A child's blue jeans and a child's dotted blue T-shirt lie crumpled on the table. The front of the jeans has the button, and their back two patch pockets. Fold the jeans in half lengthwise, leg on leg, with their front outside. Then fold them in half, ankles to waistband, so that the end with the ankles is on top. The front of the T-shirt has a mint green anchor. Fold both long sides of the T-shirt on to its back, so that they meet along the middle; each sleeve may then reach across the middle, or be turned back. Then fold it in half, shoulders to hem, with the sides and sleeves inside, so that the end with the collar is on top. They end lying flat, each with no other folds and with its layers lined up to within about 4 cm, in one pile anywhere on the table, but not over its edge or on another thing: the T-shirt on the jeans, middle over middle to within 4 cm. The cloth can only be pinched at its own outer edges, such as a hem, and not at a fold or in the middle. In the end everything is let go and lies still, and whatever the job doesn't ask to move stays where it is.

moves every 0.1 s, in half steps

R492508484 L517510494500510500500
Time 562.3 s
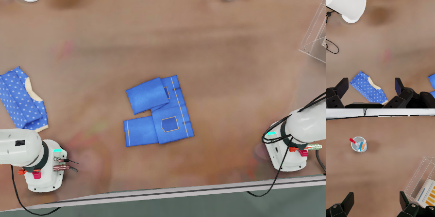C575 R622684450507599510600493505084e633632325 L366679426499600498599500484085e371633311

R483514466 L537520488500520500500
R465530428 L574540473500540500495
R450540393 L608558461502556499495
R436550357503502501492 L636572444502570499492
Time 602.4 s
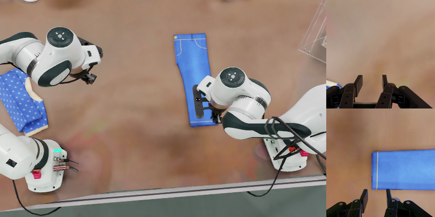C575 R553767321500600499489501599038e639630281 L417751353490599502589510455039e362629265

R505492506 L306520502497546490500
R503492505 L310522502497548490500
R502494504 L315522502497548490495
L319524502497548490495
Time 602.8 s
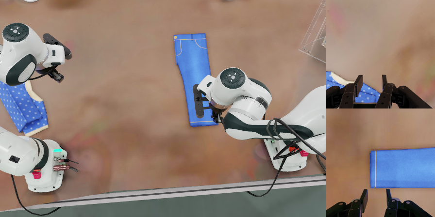C575 R554766322500600501490499600038e640630280 L388753357493600501577506437035e355632256

L324524502497548490500
L327526505495548491500
R502504499 L338526504496546493500
R502504499e496502493 L347524508496544493500
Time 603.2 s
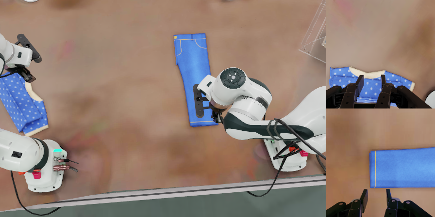C575 R554765322500600501490499600038e640631279 L361756359497600501562502422033e352634253

R502504499e498502492 L377520509497536495500
L403518509496530497500
L444516504497522499500
L473514500496516500500
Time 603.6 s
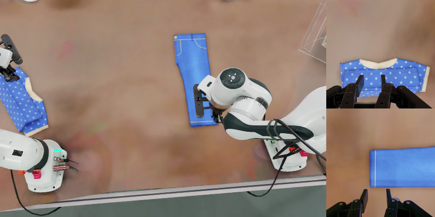C575 R554766322501600502491498600038e640631279 L347758361499600500552501415033e352633255

L491512496498510501500
L499510494498508501500e496500505
L501508493497506499500
L504506494
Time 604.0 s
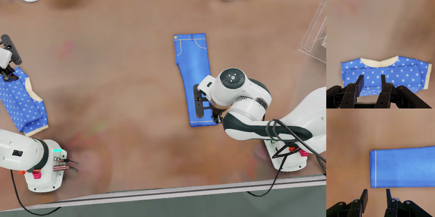C575 R554766322501600501491499600038e639631279 L345758361498600500551501414033e352633257

L505504493
L504504494
L504502494
L504502494
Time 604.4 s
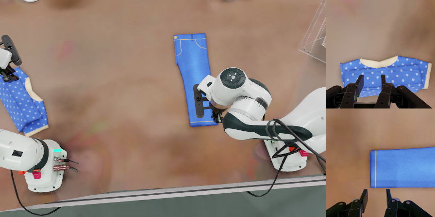C575 R554766322500600501490499600038e639631279 L346759361499600499549500413033e351633257

L504502494
L504500494
L502500495
L503500496
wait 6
R501520493496500502500 L496508506504510498500
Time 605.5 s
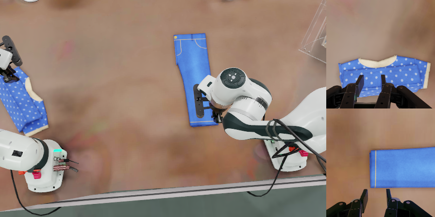C575 R554766322500600501490499600038e639631279 L346759360499600499549499413033e351633257

R502540486494500501500 L493518513504522498500
R502582472487502500500 L485538528507546496500
R500616460479502499500 L475558544512564496500
R498626456477502498500 L467578555514580497494
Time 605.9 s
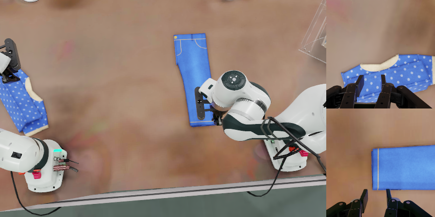C575 R556774320499600497491503600038e633630284 L346763363504600502528501404033e348633261

R496622457476500497500 L458590559515590499494
R490604467480500497500 L452594565515596503492
R485588476486500498500 L446594570517598507500
R481568485491502500500 L441590573519596511500
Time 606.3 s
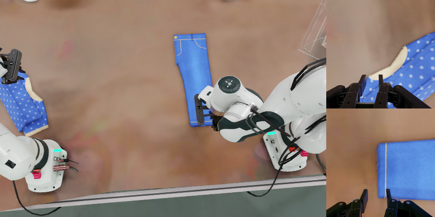C575 R557788315501599490492510599038e620630298 L344777368512599507483509402025e345631279

R478554493494500501500 L432584577523598515500e473524649
R481538498 L431574576524592517500e441538613
R482524500 L434570574525588514500e414552587
R483516502 L443574560523574511500e403558574
